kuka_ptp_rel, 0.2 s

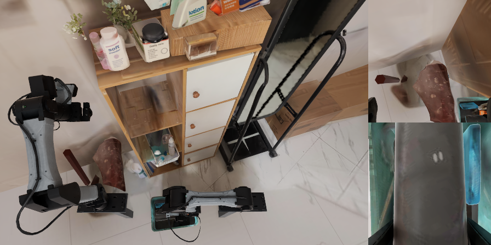R joints 90 184 61 58 -3 -7, -8 -4 200, -5 43 -90, 99 13 1, 60. L joints 13 77 99 -83 5 10, 280 359 864, 48 2 -88, 3 -100 0, 98. Camera -138 -42 1548, 48 -1 -88, -1 -100 1

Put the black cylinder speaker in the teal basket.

R: PTP_REL {A1 0.50, A2 7.84, A3 9.12, A4 -0.04, A5 -0.39, A6 0.56}
R: GRIP(19.6)
